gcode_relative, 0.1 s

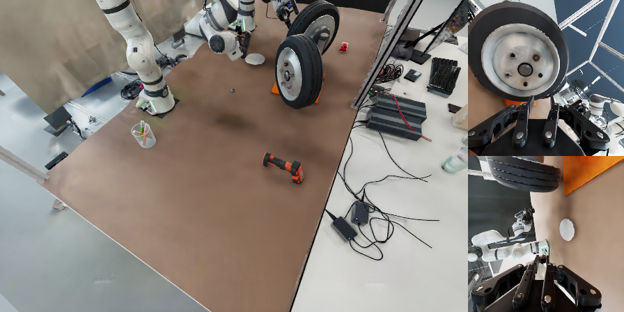R 270 -75 250, -17 90 -39, -4 -41 -91, 20. L 420 291 215, 57 -82 -1, -45 -32 84, 42. Camera 853 -1130 863, -29 48 -83, 87 50 -2

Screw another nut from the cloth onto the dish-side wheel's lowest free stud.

T1 G91 G1 X1.3 Y6.5 Z1.6 A1.7 B-0.1 C-0.8 S0.4
T2 G91 G1 X-6.6 Y-8.2 Z1.8 A-0.6 B1.1 C-1.2 S41.8
